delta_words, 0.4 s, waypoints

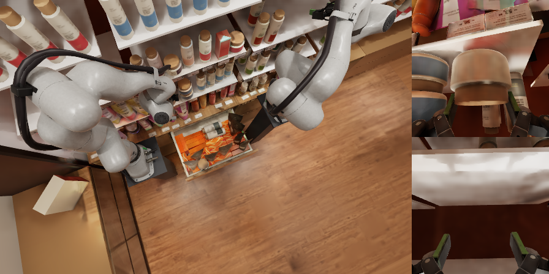R 549 727 838, -33 53 78, -92 1 -39, 91. L -240 1035 530, -10 71 70, -99 1 -15, 76. Camera 1120, 0 97 25, 100 1 0

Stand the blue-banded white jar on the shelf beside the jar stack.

L left 3 down 20 away 9 tipnear 1 ccw 1 tipleft 1 close 40
